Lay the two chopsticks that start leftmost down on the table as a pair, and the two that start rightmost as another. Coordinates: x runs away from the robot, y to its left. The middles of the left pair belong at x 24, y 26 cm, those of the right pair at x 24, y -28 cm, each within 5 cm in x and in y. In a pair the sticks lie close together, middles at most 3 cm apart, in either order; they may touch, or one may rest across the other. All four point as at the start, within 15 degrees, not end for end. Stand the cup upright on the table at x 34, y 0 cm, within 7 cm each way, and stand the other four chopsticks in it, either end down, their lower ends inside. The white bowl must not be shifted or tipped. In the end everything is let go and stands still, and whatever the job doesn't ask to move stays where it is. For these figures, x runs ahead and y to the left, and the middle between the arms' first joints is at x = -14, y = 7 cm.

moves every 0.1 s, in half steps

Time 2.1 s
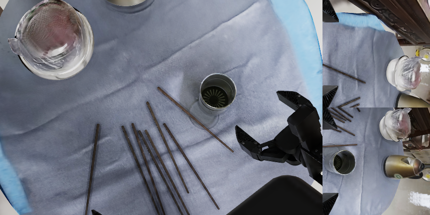C577 R545756311449560561577500564108e624681209 L447780255469557576592499538108e495695142

R496508503 L504506511492504498460
R493514505496500498500 L507514521481508497460
R487532514494500495500e516530550 L508518546468518498460e430536530
R479544521494500495500e518542567 L514528563453524495460e406560565
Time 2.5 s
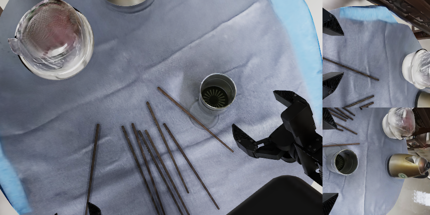C577 R543761313451563560577501563108e625685214 L450787258478574564595503530066e487699148

R472562524493496492500 L511526577451528496460
R472572526489498490500 L514528580452528494465
R473574527489500490500 L510532580452528494479
R472574526491500491500e478552567 L508538575452528494491
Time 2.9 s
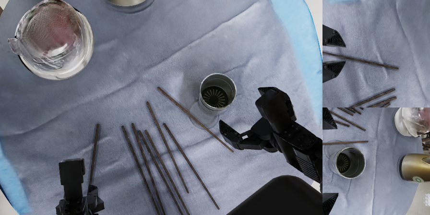C577 R539776317455571554577500564108e621696225 L454797269493594533599504509027e469712177

R477570520490500493500e485540566 L509540573452528494500
R482560518493498492500 L508544566451526496500
R488540512494500495500 L501532552463520498500
R491524509 L496518536476514499500
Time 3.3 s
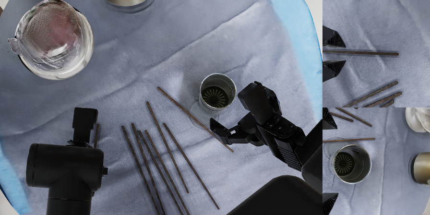C577 R536787320459576550577500564108e618702234 L456805280500600504600500492026e459711211

R496510505e503504521 L494510513487506500500
R496504500e508500515 L498500508e489490522
hold
L493500501
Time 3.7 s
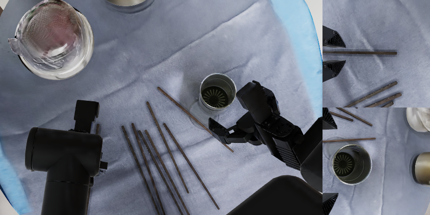C577 R536788320459576549577501564108e618703236 L457806281501600500600499490026e457708217

L496500500
L496500500
hold
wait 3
R495514511 L498512499
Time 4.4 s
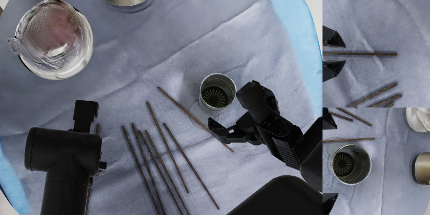C577 R535789320458576550577500564108e617703236 L456806281500600500600500490026e457708217

R487528522 L496522498
R480536528 L499522497
R477534524 L502514501
R480530522e486514538 L505508503
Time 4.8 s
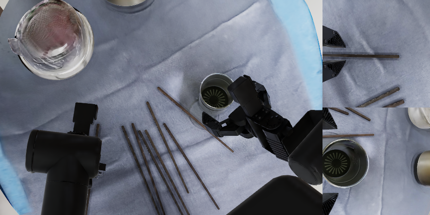C577 R532796325459576550577501564108e613707241 L455810281500600500600500491026e457708217

R483524516e491510536 L505506503
R490516515 L504506502e490494506
R491514509 L504504502e486492506
R491512509 L493502501
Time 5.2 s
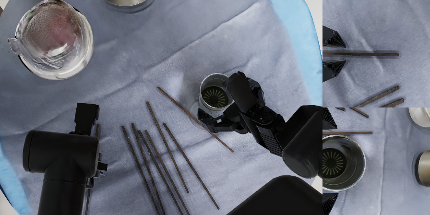C577 R530799328459576550577500564108e612708246 L456811281500600500600500490026e456707218

R490512506
R490510506e497502521 L502502501
R493510505e500502522
R496510509 L502502501
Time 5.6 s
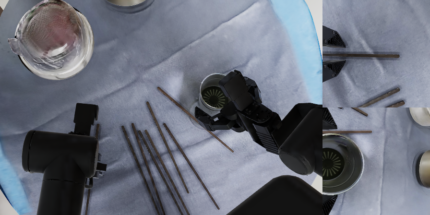C577 R529802329459576550577500564108e611709249 L455811281500600500600500490026e455707218

R496508505 Le488492505
R497502501500500500464 L504500502500502500474e486492506
R496500498500500500464 L493498501499502502474
R496500498500500500469 L499500502500500500484
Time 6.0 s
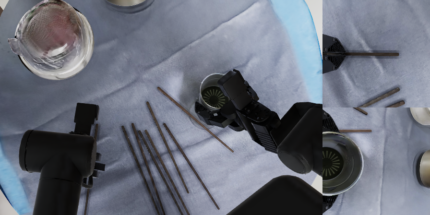C577 R529802330459576550577500564085e610709250 L455812281500600500599500490004e454706219

R498500499500500500485e503498508
R500500500498500499490e505498509
R500500500500498500490
R498500499500500500490
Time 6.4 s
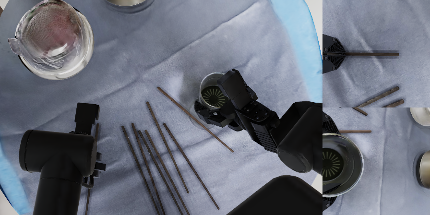C577 R528802330459576550577500564083e611709250 L456812281500600500599500490004e454706219

hold
hold
hold
hold
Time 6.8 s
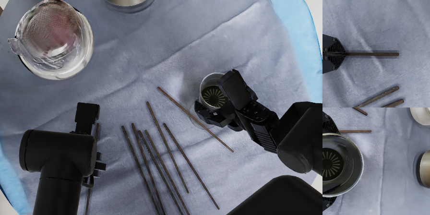C577 R528802330459576550577500564083e610709251 L456812281500600500599499490004e454706219

R493480501 L498490499
R487460505 L498480499
R437460525502494501490 L484462501500494500496
R394472539502488501490 L470450501500490500496
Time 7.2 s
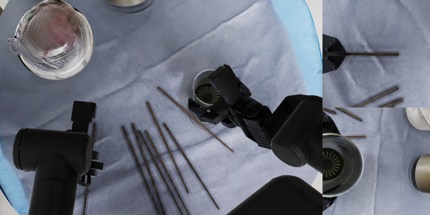C577 R521797331458577548575500566083e607710254 L454806281500600499600500492004e452705218

R360476549503486504490 L445470504502488501496
R356484552504486502490 L428494505500488500496e456474507
R357494550502486501490 L437514500500488500496e462472515
R357498550501486503490e390496588 L449524504501492503496
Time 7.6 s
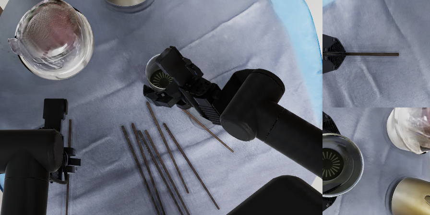C577 R493797340453577543568501573083e587714267 L442806282500600501600500500004e446702219

R386506542502488501490e408488578 L481528497497496501496
R413510537504492500490 L492524498
R447518521 L505518504
R473518509 L504514502
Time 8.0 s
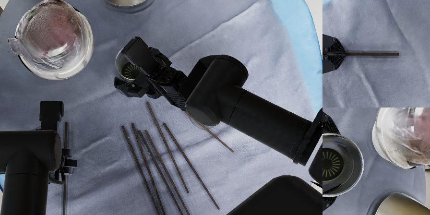C577 R478800345451577542565500576083e573712277 L440810281500600499600500502004e446701222

R493516505e492492521 L504508502
R496510503e500492522 L504506502e492494503
R500502509503498499526 L504502502501500498520e490492502
R497498505500500500526 L494498499499500502520
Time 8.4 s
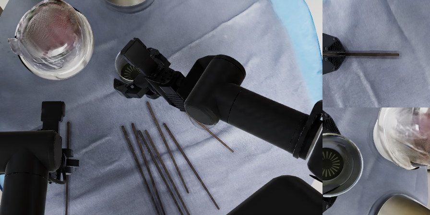C577 R477802345451577542564500576093e572711280 L440811282500600500600500502012e446700223

R498496504499500502521 L496498498499500502516
R500500500500500500509 L504500500500500500506
L505500503
L504500500
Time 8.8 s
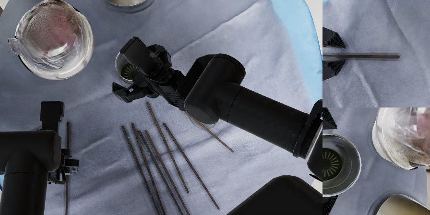C577 R477802345451576542564500576109e572711280 L440811282499600500600501502023e446700222

hold
hold
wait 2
R511496492 L500482500501498498500
R522492482 L502464501
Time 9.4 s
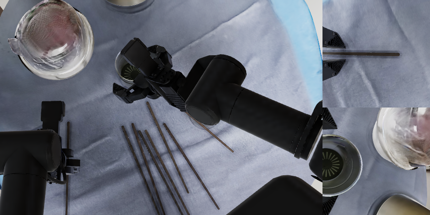C577 R478801344451576542564500576109e574711280 L441809281500600499600500503023e446701221

R550490462489500490500 L539454506503488488500
R570488443481500480500 L583452507507480477500
R577486442477502473460 L614468509508478470500
R583496436471502468460e513494515 L623480509508476470500e541532471
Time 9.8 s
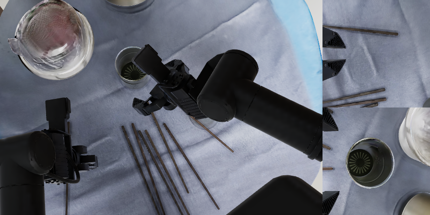C577 R494800331466590529565500576096e581712278 L458800283516599505597484515023e450706215

R584502439470500465460e498492521 L631490506506476470500e544530468
R585506448473500464460 L618498504505476471500
R577510448471502468460 L623506507505476471500
R570518448470502470465 L619512507506476474500
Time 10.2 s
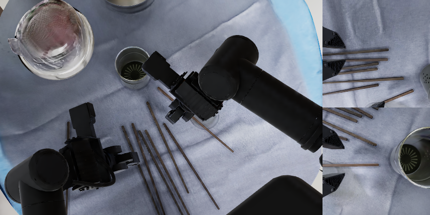C577 R512803319491599508565500576041e578711281 L483800285534593513588464530023e460711210

R547518467479502479479e478490523 L584518501505482480500e519512471
R522514482488502488491e489488528 L550522498502490487500e491500482
R515508501497500492500 L511520492
R503502504 L503504499
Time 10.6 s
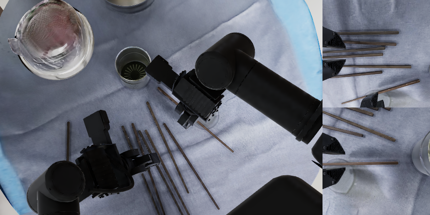C577 R518806315500600500566500575026e575709284 L493803285540590517583456536023e462713206

R496498503 L496500503
R496498503
R496498503
hold
hold
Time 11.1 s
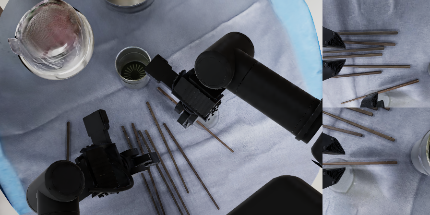C577 R517806315500600500566500575026e575709284 L493803285540590517583456536023e462713207

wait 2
L500510500
L500520500
L500522500
L500520500e480492508
